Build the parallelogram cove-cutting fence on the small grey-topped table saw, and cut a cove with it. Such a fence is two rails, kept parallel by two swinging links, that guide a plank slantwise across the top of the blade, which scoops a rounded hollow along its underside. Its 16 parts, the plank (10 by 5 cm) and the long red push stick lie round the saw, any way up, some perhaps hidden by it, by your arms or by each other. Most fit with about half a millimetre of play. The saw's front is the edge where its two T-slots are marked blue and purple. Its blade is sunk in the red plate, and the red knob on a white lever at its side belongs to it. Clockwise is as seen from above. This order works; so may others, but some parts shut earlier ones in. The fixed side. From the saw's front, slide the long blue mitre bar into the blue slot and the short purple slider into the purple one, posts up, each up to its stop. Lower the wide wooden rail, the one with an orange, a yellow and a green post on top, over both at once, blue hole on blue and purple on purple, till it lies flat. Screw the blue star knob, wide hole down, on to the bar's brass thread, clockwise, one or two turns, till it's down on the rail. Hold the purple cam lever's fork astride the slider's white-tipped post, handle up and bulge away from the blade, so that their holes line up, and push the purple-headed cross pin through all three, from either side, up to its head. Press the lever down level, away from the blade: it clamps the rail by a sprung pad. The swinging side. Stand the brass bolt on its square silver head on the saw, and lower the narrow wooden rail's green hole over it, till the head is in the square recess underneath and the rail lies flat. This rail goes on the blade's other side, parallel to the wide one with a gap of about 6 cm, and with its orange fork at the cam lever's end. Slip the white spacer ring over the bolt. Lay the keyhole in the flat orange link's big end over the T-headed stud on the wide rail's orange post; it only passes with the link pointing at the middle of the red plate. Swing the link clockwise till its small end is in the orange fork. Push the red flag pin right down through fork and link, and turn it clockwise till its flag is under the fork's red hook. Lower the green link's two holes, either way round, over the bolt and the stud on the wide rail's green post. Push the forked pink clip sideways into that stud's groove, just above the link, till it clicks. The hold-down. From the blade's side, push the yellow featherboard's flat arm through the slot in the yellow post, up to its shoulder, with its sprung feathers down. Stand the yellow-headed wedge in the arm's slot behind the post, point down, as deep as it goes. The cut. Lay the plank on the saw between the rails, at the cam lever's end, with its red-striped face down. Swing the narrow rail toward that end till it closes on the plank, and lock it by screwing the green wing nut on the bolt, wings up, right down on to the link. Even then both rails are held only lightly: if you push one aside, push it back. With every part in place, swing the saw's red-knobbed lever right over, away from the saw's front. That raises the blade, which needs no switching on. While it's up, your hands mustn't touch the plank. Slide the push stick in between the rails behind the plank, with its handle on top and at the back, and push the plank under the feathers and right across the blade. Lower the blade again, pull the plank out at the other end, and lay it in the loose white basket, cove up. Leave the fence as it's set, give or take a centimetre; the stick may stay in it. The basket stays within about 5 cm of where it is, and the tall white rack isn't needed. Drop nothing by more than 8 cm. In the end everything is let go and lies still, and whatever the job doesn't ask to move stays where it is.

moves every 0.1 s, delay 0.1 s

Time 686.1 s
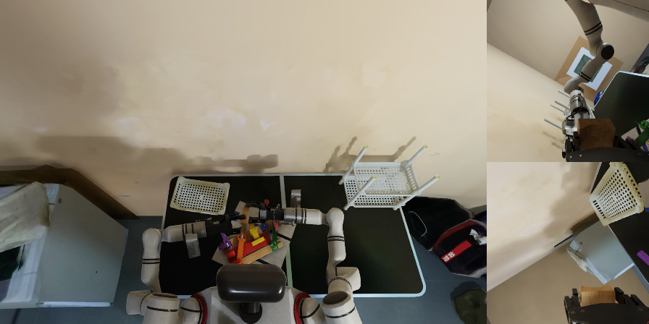C559 R504761345401509511502586450061e585756285 L503753332598509520502587450052e421758265

R518499499
R516500499
R513500498
R511500498
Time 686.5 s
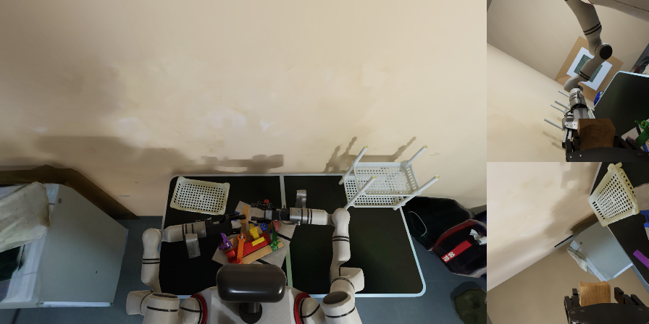C559 R509760345401509511502586450061e588755284 L503753332598509520502587450052e421758265

R508500499
R507500500
R508500499
R509500499
